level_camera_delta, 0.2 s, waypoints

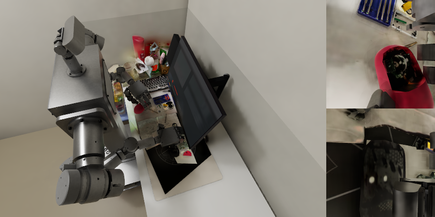R 52 944 436, 1 96 28, -98 -4 19, 84, tips -59 -46 148, -84 -142 146, -60 -161 144, -6 -90 64. L -152 900 660, -5 100 -7, 90 1 -44, 48, tips -57 82 129, -68 144 127, -40 155 127, -11 105 32. Camera 973, 0 82 57, 100 0 0

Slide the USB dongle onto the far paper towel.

R500500504501500500503t500500500i500500500m500500500 L500499500500500501499i500500500m500500500
